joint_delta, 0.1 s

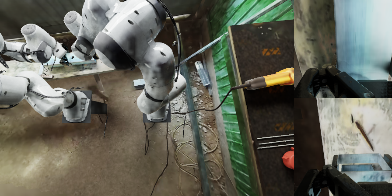R joints 35 16 15 -132 -8 147 -41, 335 117 76, 0 -1 -100, -100 -10 0, 76. L joints -46 -5 63 -171 24 167 77, 307 347 31, 0 1 -100, 100 9 0, 77. Camera -96 -218 946, 12 0 -99, 0 -100 0

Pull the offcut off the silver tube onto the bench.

R479438501448543494528460 L519460457514531453439459
